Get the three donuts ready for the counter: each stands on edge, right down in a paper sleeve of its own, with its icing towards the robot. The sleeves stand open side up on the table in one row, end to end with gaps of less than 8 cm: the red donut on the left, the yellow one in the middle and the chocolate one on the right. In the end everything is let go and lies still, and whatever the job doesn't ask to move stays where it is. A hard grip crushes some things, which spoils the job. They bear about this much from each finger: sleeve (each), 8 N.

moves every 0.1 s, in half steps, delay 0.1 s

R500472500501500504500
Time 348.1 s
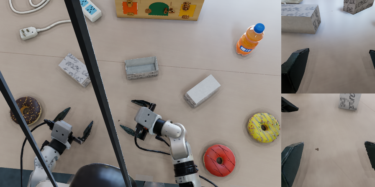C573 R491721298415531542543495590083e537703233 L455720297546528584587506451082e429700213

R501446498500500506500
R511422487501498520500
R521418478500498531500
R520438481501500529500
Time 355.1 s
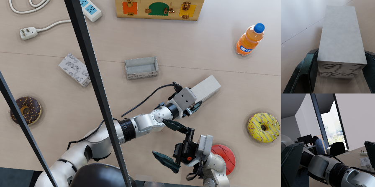C573 R513670272419456539529528592080e542703213 L548721313573541555560501420052e473690271

R494504501497498503495 L491432498496504484500
R495504503 L484420500495506470500
R495502503497500503500 L485438500495504472500
R495504503 L480440495494506468500
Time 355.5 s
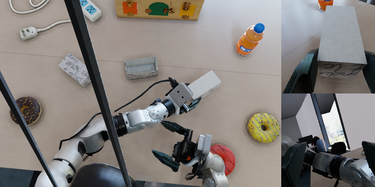C573 R512671272419456539528530591075e541703213 L545710314578533553558496418052e466690274

R494504501496500501500 L467432498494508460500
R494502501 L470442503496506466500
R495502503496498501500 L473440499495508464500
R493502504495498503500 L467438498494508458500
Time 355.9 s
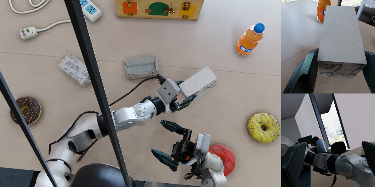C573 R511671273419457540528532591075e541703213 L541703313585521548551484416052e457693274

R491500504495498503500 L452436500494506452500
R491500504495498503500 L454432497495508448500
R491500506495498503500 L453432495497508447500
R491498506495498503500 L451436496497508447500
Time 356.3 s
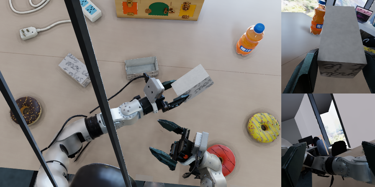C573 R510672274420457541527535590075e541704214 L533695311590499543540468414052e450697271

R492498508495498503500 L447436493498508449500
R492498508495498503500 L440438490498506449500
R494496510495496503500 L434438484498506449500e471528460
R495496512493496504500 L430438476496506450500e470526456
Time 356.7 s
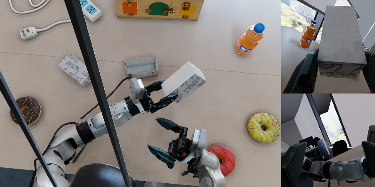C573 R509671275420458542526539589075e541704215 L524687308589474538524456414052e445701266

R496498509495498503500 L447450486498504466500
R496500509495498503500 L451452477500506465500
R497498511495498503500 L443456471499506461500
R497496511 L451466477499504469500
